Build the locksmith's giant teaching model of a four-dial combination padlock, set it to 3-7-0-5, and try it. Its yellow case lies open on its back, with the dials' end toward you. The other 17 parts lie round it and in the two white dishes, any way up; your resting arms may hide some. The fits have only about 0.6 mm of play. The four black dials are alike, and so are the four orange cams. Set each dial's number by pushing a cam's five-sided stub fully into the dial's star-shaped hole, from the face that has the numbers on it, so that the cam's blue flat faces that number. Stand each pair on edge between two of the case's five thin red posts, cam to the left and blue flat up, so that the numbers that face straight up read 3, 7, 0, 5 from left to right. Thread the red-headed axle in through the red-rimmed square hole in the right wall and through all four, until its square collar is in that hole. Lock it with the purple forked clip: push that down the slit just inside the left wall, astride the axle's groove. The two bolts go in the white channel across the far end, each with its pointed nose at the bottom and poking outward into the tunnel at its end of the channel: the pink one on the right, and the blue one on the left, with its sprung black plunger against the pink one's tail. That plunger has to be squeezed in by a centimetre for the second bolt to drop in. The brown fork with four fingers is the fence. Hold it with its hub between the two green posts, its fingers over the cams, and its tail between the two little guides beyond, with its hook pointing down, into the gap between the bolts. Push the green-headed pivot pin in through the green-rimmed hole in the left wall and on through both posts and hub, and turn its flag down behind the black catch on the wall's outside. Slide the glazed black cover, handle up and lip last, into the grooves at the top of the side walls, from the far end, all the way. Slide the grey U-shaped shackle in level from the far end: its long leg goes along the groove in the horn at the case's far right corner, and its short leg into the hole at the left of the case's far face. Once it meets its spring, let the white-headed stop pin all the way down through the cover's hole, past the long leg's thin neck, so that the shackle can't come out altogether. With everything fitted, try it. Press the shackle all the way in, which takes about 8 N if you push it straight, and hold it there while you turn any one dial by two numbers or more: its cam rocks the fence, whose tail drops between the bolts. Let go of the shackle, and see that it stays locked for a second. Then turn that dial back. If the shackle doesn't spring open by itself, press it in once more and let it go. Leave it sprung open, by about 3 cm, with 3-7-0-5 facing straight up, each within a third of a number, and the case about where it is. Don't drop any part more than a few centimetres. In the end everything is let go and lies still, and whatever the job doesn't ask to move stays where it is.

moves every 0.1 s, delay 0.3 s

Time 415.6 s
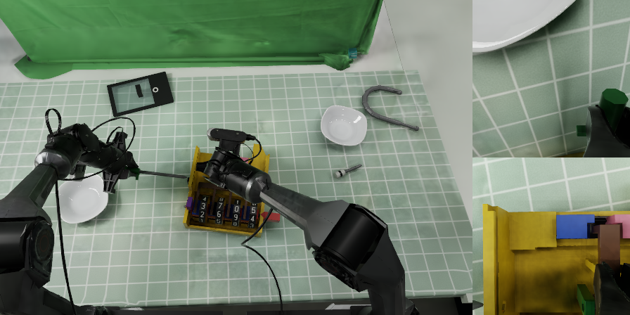C564 R496700342511591540599493487015 L436702338523597513516483597015

L498500501
L498500501
L498500501
L500500500
L503500500
L505500499
L506500499
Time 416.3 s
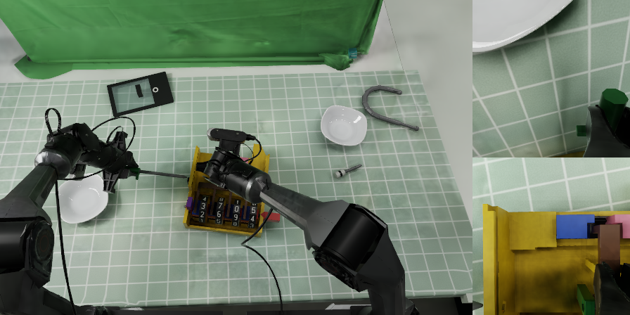C564 R496700342511591540599493487015 L436702338523596513517483597015

L506500499
L506500499
L506500499
L505500499
L506500499
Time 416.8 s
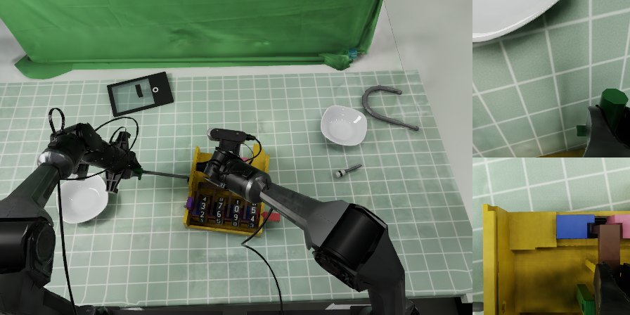C564 R496700342511591540599493487015 L438702338523596513517483597015

L507500499
L508500498
L508500498
L509500498
